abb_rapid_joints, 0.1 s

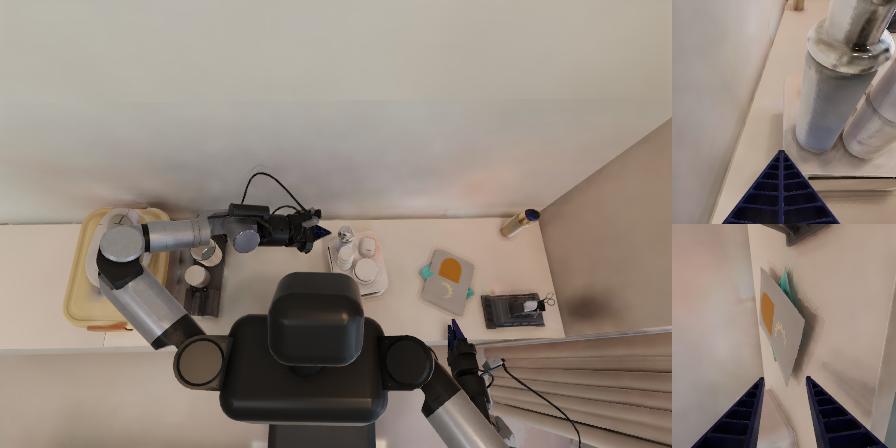R joints 82 -55 -1 -117 -38 -50 6, 108 -411 52, 93 -4 -36, -36 2 -93, 39. L joints 80 149 80 -121 125 8 127, 360 -38 144, 18 -83 -53, -98 -21 0, 0. Camera 3 -49 1171, 35 -1 -94, 1 -100 1
T_ROB_R: MoveAbsJ [81.8,-55.3,-0.7,-117.5,-37.6,-49.6,6.0], vmax, fine, tool0;
T_ROB_R: g_MoveTo 38.5;
T_ROB_L: MoveAbsJ [80.2,148.9,79.6,-120.5,125.5,8.1,127.5], vmax, fine, tool0;
T_ROB_L: g_MoveTo 0.0;

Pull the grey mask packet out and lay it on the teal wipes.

T_ROB_R: MoveAbsJ [84.0,-55.7,-1.6,-118.2,-37.4,-50.9,6.4], vmax, fine, tool0;
T_ROB_R: g_MoveTo 39.7;
